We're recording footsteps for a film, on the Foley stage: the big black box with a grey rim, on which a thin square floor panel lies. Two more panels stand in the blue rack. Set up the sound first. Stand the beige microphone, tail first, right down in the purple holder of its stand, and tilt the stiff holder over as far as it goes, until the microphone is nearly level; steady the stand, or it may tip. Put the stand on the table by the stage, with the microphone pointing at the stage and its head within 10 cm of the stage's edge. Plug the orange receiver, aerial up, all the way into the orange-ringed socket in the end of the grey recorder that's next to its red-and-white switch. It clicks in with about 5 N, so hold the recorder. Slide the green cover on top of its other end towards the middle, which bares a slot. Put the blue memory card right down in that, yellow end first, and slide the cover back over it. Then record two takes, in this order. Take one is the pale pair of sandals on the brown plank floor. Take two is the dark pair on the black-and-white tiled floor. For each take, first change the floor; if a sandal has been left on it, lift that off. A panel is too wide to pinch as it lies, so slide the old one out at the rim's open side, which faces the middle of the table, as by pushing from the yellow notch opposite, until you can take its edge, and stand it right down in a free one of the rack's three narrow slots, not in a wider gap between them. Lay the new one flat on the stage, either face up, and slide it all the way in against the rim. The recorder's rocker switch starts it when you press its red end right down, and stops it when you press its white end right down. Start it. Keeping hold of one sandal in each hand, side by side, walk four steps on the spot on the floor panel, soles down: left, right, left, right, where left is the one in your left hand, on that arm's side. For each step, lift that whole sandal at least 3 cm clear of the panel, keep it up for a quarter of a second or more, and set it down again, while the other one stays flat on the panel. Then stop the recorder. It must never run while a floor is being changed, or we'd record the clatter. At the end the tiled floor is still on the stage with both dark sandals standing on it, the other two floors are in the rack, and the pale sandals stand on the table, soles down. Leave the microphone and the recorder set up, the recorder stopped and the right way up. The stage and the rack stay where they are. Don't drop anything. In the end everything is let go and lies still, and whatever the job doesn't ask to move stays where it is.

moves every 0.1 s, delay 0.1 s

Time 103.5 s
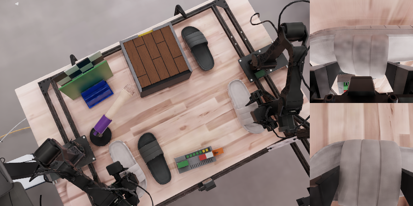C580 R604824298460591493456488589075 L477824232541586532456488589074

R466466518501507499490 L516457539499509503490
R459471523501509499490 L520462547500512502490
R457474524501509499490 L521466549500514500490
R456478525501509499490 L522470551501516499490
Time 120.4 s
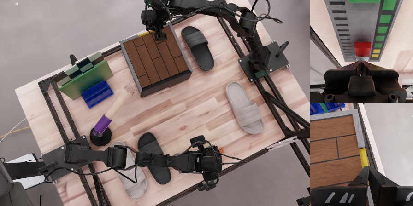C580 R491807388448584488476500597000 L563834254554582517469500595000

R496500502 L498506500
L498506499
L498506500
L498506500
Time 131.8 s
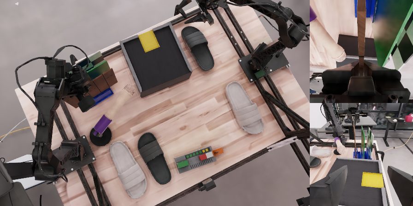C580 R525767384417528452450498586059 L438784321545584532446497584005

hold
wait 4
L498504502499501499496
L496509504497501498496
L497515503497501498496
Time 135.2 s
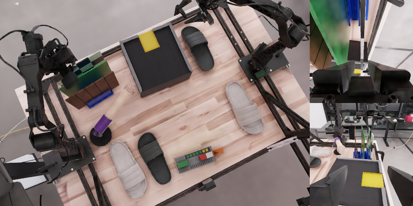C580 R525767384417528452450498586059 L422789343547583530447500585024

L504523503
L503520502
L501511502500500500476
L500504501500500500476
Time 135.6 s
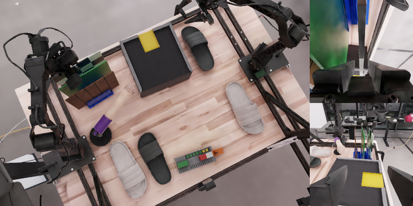C580 R525767384417528452450498586059 L423797344547583529447500585018

L500499500500500500488
hold
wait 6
L500490500
L501479499500500501496
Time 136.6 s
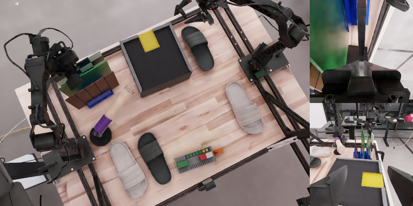C580 R525767384417528452450498586059 L423797344547583529447500585005

L503465496503500502496
L505458493505500503496
L514461496512502510496
L522469500518505516496
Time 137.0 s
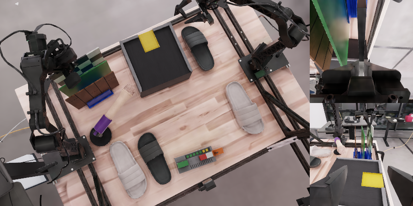C580 R525767384417528452450498586059 L425784342544584534448493585005

L528479503521507518496
L530485505522507518496
L534491505523507518496
L536492504523508518496
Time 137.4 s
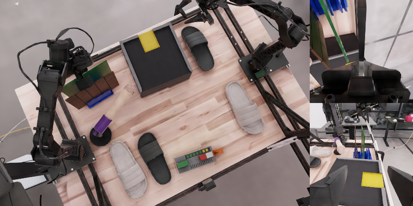C580 R525767384417528452450498586059 L437775344528580554463457582005

L541494502523509517496
L545496500523509517496
L552500497523508515496
L558504494523508514496
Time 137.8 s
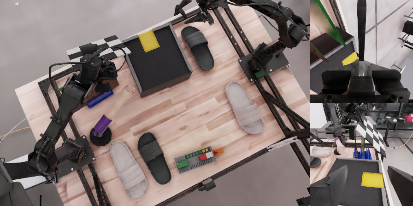C580 R525767384417528452450498586059 L452774344520567572484430570005

L559507491521507511496
L558510489519506510496
L557512488518504508496
L557514487518503507496
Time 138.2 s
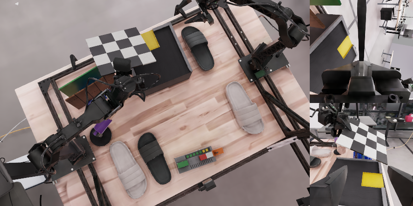C580 R525767384417528452450498586059 L478777340519544588505410543005

L556519486518502505496
L553522486517502503496
L550529487516501503496
L548533488516501502496
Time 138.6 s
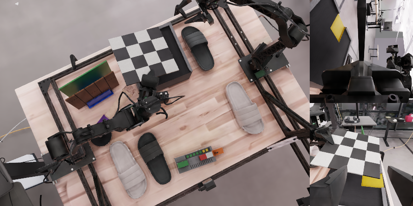C580 R525767384417528452450498586059 L501785334521522595513403520005

L540539489514500497496
L533543489512499491496
L519539493508498488496
L510533496504498488496
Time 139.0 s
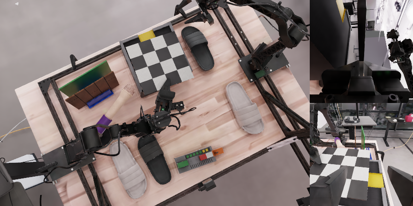C580 R525767384417528452450498586059 L516801330521503598507400502005

L504525500502499492496
L502521500501500496496
L501510500
L500503500
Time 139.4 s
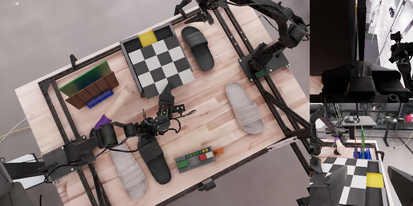C580 R525767384417528452450498586059 L517811329520499598498400499005

hold
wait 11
R506512501502502496500 L499504502
R511525503503504492500 L497508503500499499496
R520543505506505487510 L497508502500499500496
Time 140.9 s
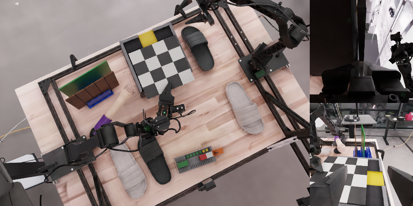C580 R527770384417531454451498587059 L517812330520498598498400499005

R526554506508506483510 L496505500500500501496
R530559506509504481513 L498505500499500503496
R531558507510503481508 L500506500498500504496
R533557506510501480509 L500503500
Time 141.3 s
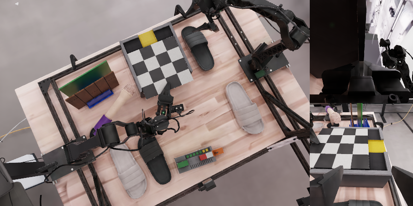C580 R535788386422551463456499590071 L516814330520499598499400499005

R535557506511499479505
R533551505510497480500 L500501499500500500522
R530546505509496482500 L500501499500500500522
R522533503506497487500 L505501488500500500529
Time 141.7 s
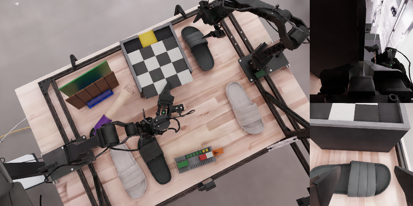C580 R549812388443577472454498589079 L516814330519500598502400500016

R516523502504497491500 L510502476500500500514
R508511501502499495500 L509502476488499496512
R502504500 L506501482477498492506
L500500494467497489507
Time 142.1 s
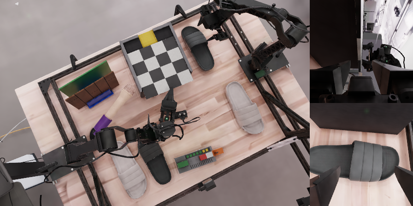C580 R554820389452584474452499587079 L519814322519509598498400509041

L498501500463498488500
L497499504461498486506
L496499503461498487505
L497499502461498487507
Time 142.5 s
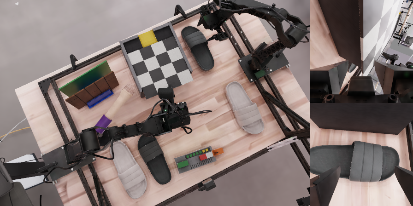C580 R554820389453584475452499588079 L518815323520553582481419556048

L497499502461498487500
L498498502462498487500
L498497502462498487500
L498499502469499489500
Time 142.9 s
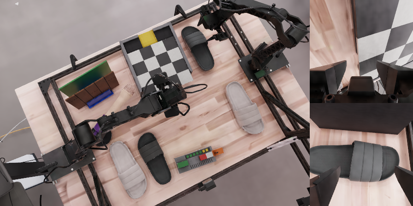C580 R554820389453584475452499588079 L517814324530584546467464587054

L498502502475499492500
L498505504487500496500
L498506507496500498500
L495506513
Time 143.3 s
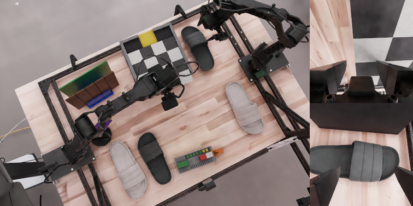C580 R554820389453584475452499588079 L516815325538590521463494593054

L492505519
L489504523
L489503524
L500500500500500500500
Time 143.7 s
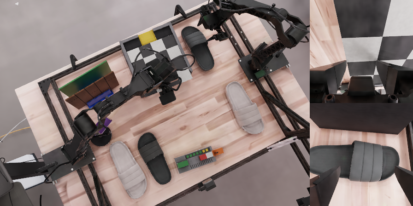C580 R554820389453584475452499588079 L514815332540589522464493593054

L500500500
L501501499
L499501503
L499502501
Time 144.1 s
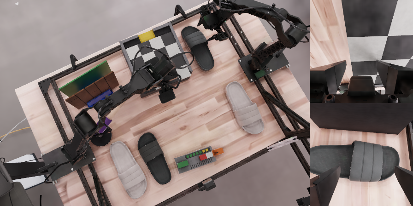C580 R554820389453584475452499588079 L514815333539589521464494593054

L500502499
L500502499
L500502500
L501495497501499500500
L501489493
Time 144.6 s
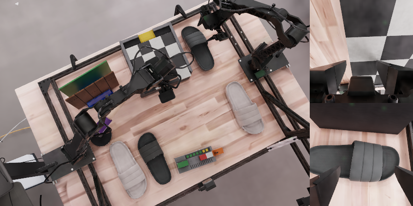C580 R554820389453584475452499588079 L514815333539590522464493593054

L500495495
L499501501
L497506506
L497506508
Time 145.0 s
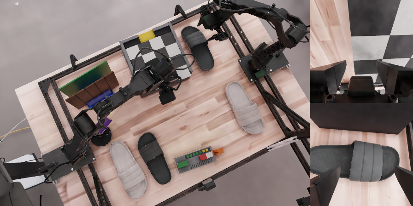C580 R554820389453584475452499588079 L514814332539590522463493593054

L495503513
L494500515
L493500517
L492500517
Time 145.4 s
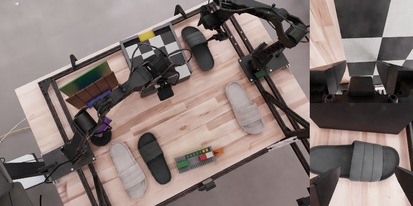C580 R554820389453584475452499588079 L512815336539589522463493593054

L493500517
L493501515
L496500509
L498500504
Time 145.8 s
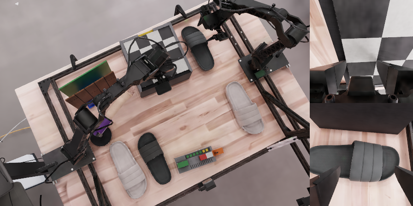C580 R554820389453584475452499588079 L510815341540589521464494593055

L497501503
L498500503
L498501503
L498500503
L498500502
L498500503
L497501503
L498500503
L498501503
R501501500 L500490497
R503502500 L503479490
R502501500 L510470476500499502490
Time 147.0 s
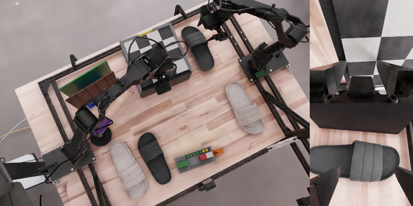C580 R555820389453584475452499588079 L510813341539590521464494593055

L516466464499500503491
L521480451497501504484
L524493445496501504489
L526505442496501504484
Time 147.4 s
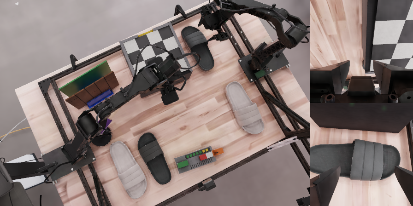C580 R555820389453584475452500588079 L517803326535592519465494593039

L527506442497502503490
L527509442498502502486
L527511443499502502491
L527512443499501500486
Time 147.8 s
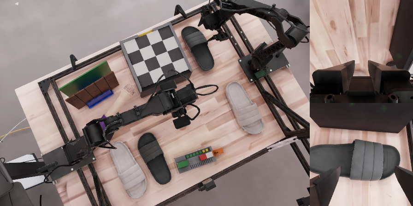C580 R555820389453584475452499588079 L527806302531594515468496594021

L527513444500501499491
L527514444500501498491
L527515445500501498500
L527517445500501496494
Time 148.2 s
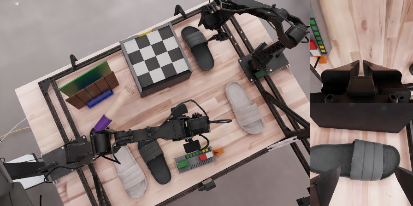C580 R555820389453584475452499588079 L538812279532594514469496595004

L528518445500501495500
L526523449500500494500
L524526453500500494500
L516528470500499495500
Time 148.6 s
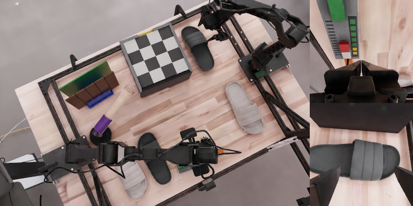C580 R555820389453584475452499588079 L548821257539591514470498595000

L510530483
L505527495
L502523499
L500517501
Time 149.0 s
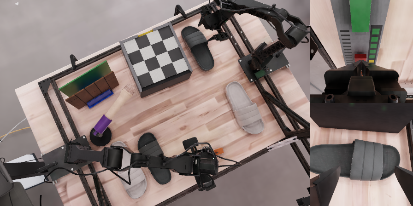C580 R555820389453584475452499588079 L552832251541590514469499595000

L500515501
L500509501
L500506501
L498506501
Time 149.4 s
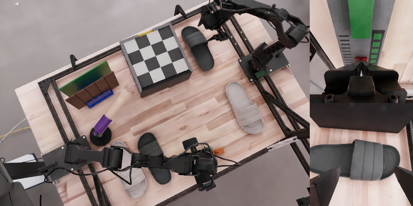C580 R555820389453584475452499588079 L552835251543589514469499595000

L498506501
L498505501
L498506501
L499506501
L498506501
L498505501
L498505501
L498506501
L499505501
L498506501
L498505501
L498505501
L498506501
L498506501
L498506501
L498493500
L498479500
L481470501501499501525
L465465502501497501525
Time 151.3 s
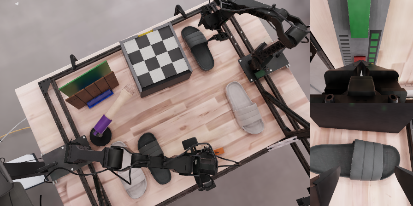C580 R555820389453584475452499588079 L550831251540590515469498595003

L450478502502496501540
L443490503502496501527
L439498503502496499537
L440498503502496497524
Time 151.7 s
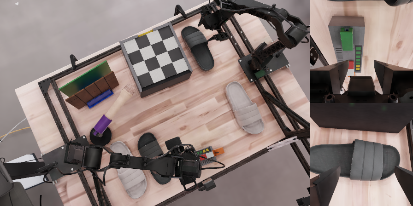C580 R555820389453584475452499588079 L530823252539590519465496594051

L440500503502496495523
L440502503502497494512
L445503503501498493506
L450502503501499493500
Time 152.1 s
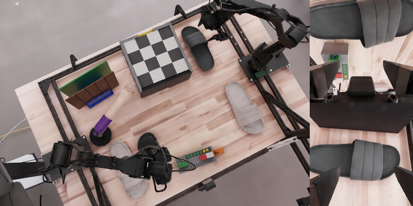C580 R555820389453584475452499588079 L506822253544587523460496592079

L464502502500500494500
L474502501500500496500
L489499500
L497499500
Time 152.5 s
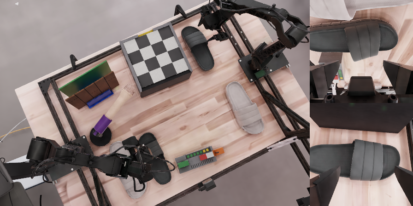C580 R555820389453584475452499588079 L493823254550584523460498592079

hold
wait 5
R495509498 L506509503
R490519494499499500500 L511519506
R487524493 L513524507500499500500
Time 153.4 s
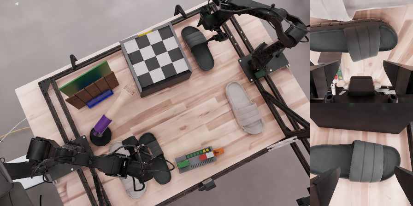C580 R554822388452584474451499587079 L494825254551583524459499591079

R487524493 L513524507
R490519499498500499500 L506519507499500499500
R495515504497500498500 L499515507497500498500
R498514504494500497500 L498515503493500497500
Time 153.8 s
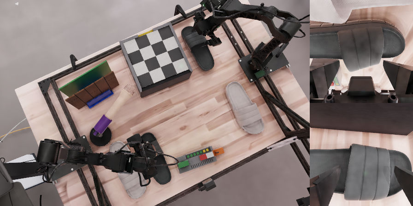C580 R549831387453584472451502587080 L497833257551583523459500591079

R500516499490500495500 L500516499490500496500
R501510498493500497493 L501510498493501497493
R501503499497500499493 L500504499497501499493
R500500500500499500486 L500500500500500500486
